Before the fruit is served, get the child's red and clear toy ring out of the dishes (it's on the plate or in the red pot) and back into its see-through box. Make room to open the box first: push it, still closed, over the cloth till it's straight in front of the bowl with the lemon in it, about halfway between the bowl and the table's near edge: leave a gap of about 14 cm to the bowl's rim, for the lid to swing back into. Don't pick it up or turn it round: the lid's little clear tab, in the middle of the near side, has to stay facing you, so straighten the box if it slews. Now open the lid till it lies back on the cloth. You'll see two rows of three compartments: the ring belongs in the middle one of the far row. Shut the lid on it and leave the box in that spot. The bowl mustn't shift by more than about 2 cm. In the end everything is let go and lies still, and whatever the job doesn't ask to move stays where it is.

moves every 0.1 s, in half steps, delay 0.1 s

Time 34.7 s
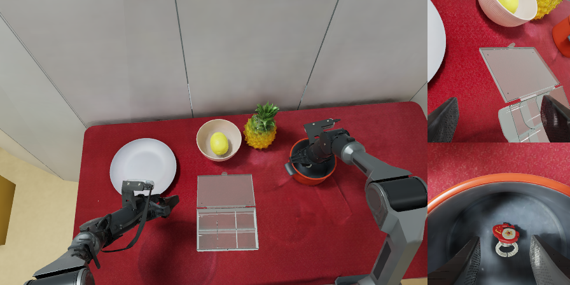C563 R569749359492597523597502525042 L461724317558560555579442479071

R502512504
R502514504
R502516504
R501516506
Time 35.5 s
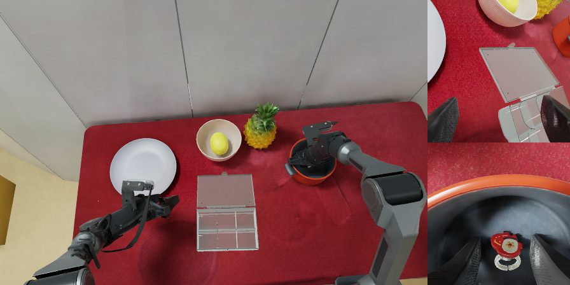C563 R569753359492597523597502525042 L461724317558560555579442479071

R502498502502498500495
R502498502500500500492
R500498500500500500492
R500498500500500500492
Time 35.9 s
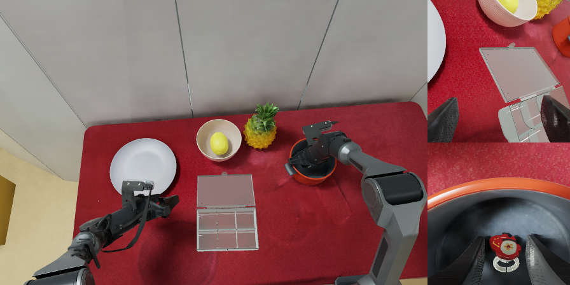C563 R569753360492597524597502526033 L461724317558560555579442479071

R500498500500500500492
R500500500500500500492
R500500500500500500492
R500498500500500500492
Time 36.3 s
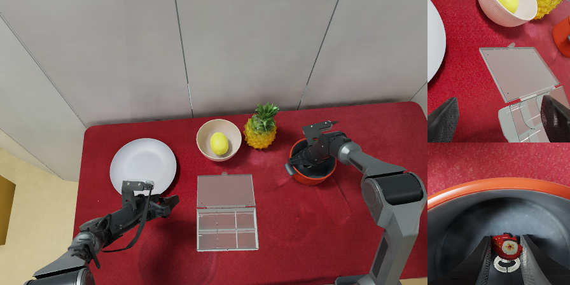C563 R569753360492597524597502526024 L461724317558560555579442479071

R500498500500500500495
R500500500500500500495
R500500500500500500506
hold
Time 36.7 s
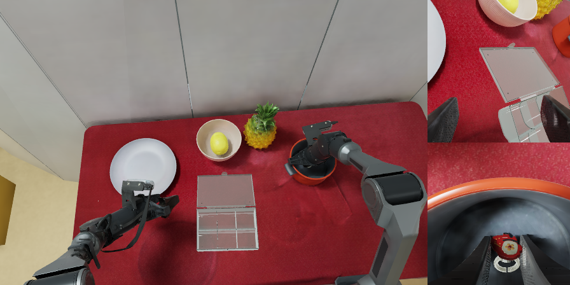C563 R569753360492597524597502526024 L461724317558560555579442479071

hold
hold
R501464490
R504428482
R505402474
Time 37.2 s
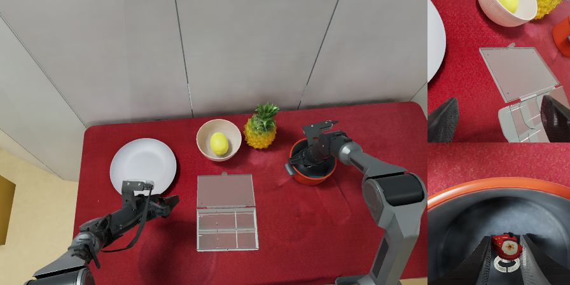C563 R570751359492597524597502526024 L461724317558560555579442479071

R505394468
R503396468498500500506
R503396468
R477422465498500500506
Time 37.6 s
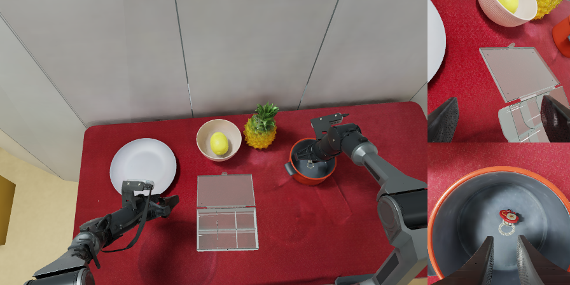C563 R571733355492597524597502525018 L461724317558560555579442479071

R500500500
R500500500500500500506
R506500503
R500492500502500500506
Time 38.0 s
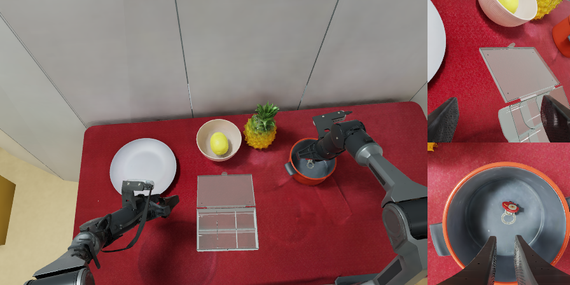C563 R571729353492597523597502525014 L461724317558560555579442479071

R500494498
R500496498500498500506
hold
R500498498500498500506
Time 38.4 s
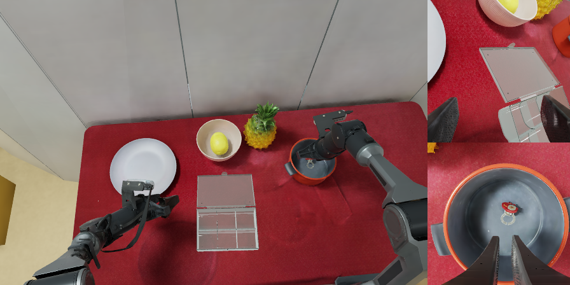C563 R571728353492597524597502525009 L461724317558560555579443479071

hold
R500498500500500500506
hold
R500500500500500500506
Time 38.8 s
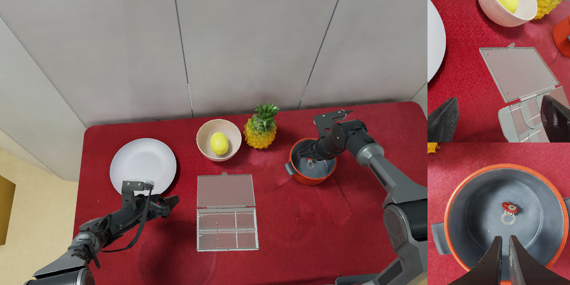C563 R570728353492597524597502525004 L461724317558560555579443479071

hold
R500500500500500500506
hold
R500500500500500500506
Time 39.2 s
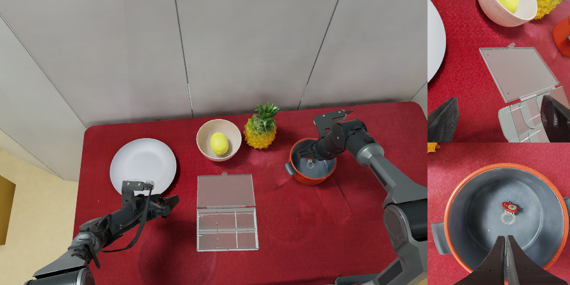C563 R570728353492597524597502525000 L461724317558560555579443479071

hold
R502516504500514500527
R503530508500526500527
R503542512500538500529
R505552515500540498515
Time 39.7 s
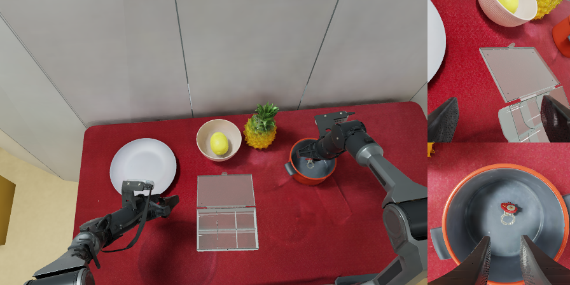C563 R571729354493597524599503517028 L461724317558560555579443479071

R502556516502528498508
R500554516502514498500
R501550514
R499534510
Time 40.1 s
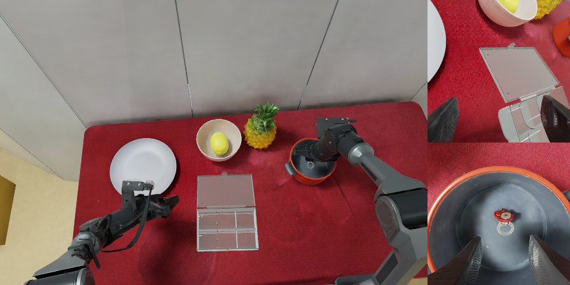C563 R572737356497597525600503501040 L461724317558560555579443479071

R499528508
R499526508
R501528508
R501528506
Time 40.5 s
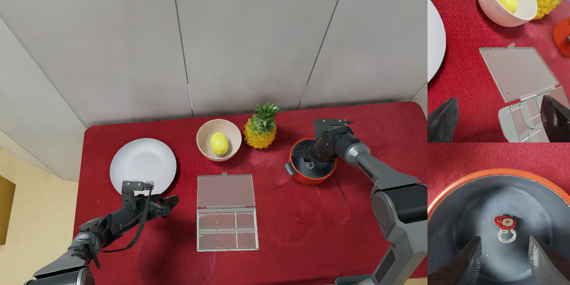C563 R572741357497597525600503501040 L461724317558560555579443479071

R501528506
R501528506
R501526506
R502520504
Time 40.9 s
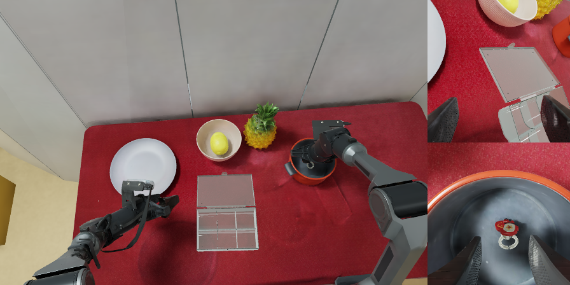C563 R571744358497597525600503502040 L461724317558560555579443479071

R502514502
R502510502
R502510502
R502510502
R502510502
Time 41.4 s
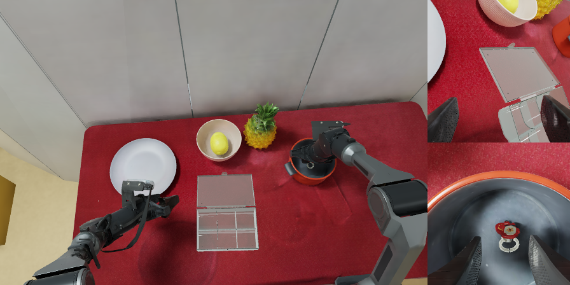C563 R571745358497597525600503502040 L461724317558560555579443479071

R502508500
R500504500
hold
hold
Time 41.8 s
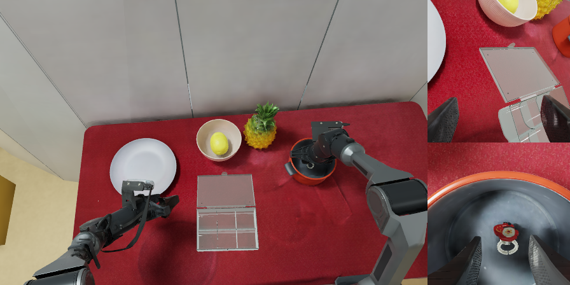C563 R572746358498597526600502502040 L461724317558560555579443479071

hold
R500506502
R500512502
R500512502
R502512504
R502514504
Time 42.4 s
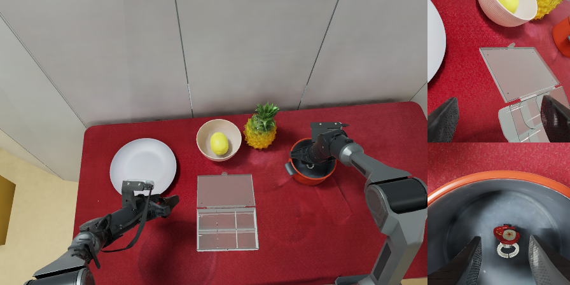C563 R572748359498597525600502502040 L461724317558560555579443479071

R502512504
R502512504
R504514504
R504512504
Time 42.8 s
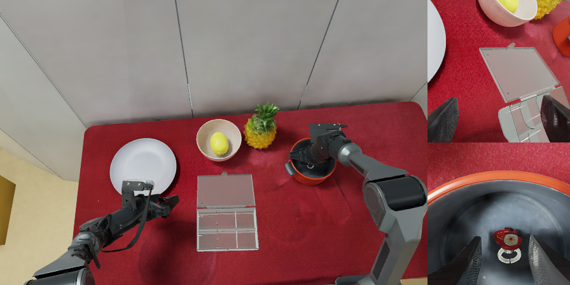C563 R571750359498597525600502502040 L461724317558560555579443479071

R504510504
R502508502
R502508502
R502506502
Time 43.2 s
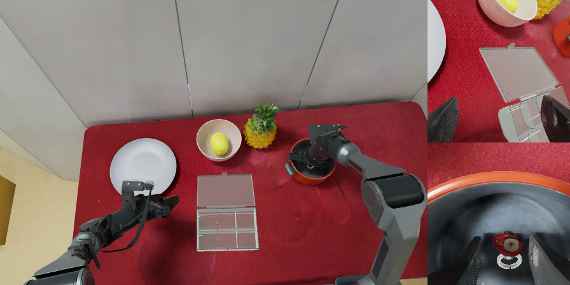C563 R572752359498597525600502502040 L461724317558560555579443479071

R502506502
R502506500
R502506500
R502506500
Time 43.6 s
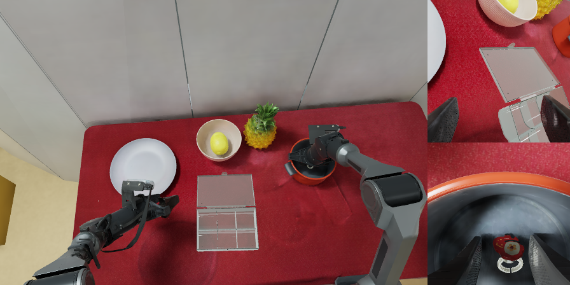C563 R572753360498597525600502502040 L461724317558560555579443479071

R504506500
R502508500
R504508500
R504510500
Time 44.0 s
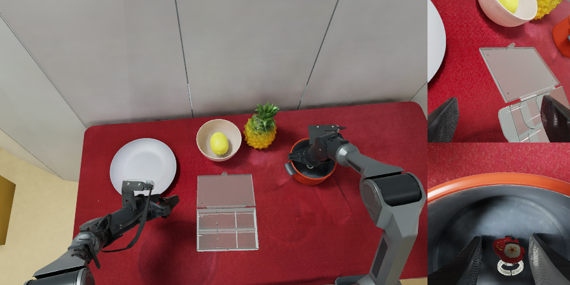C563 R571753360498597526600502502040 L461724317558560555579443479071

R502510498
R500500500500500500500
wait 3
R502500498
R506500497496502500500
R506500499496502500495
R506500499496502500495
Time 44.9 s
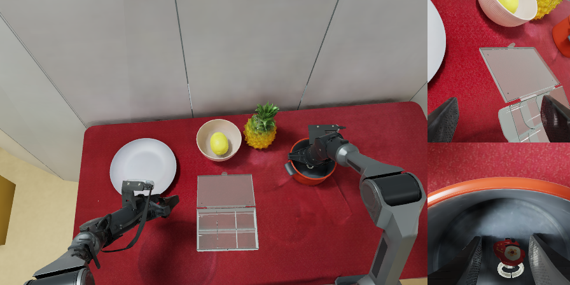C563 R572753360497596527600502502039 L461724317558560555579443479071

R504498498496502500492
R502500498498502502492
R502500498498502502492
R502500498498502502492
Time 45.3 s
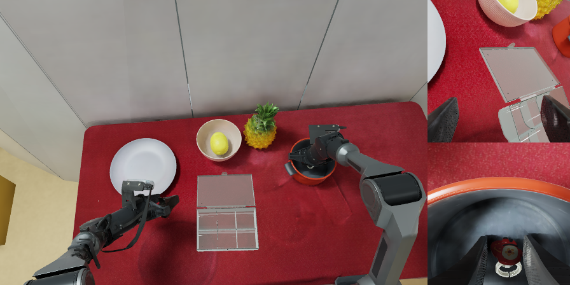C563 R572753360498597526600502502029 L461724317558560555579443479071

R502500498498502500492
R500498500498500500492
R500498500500500500495
R498498500500500500495
